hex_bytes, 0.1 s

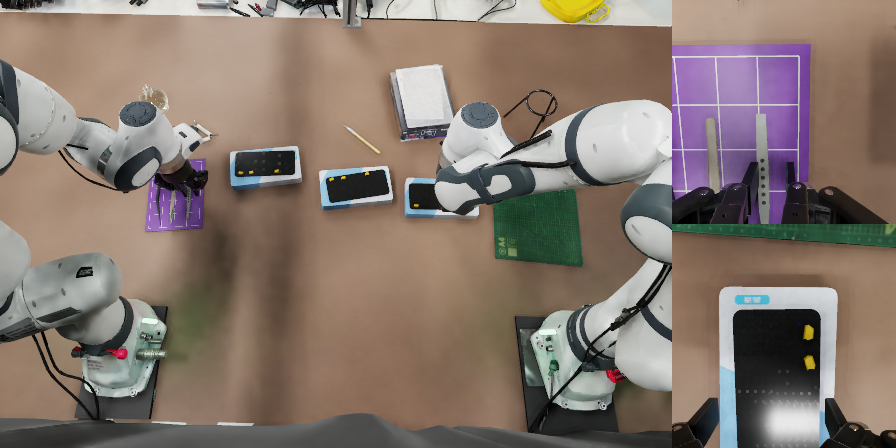R 277 1072 509, 1 100 0, -2 0 -100, 87. L -389 1101 527, 0 100 0, 100 0 7, 26. Camera 1118, 0 93 36, 100 0 0

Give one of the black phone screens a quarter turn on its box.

7FF7F180E80080080000B800800800800800800B72
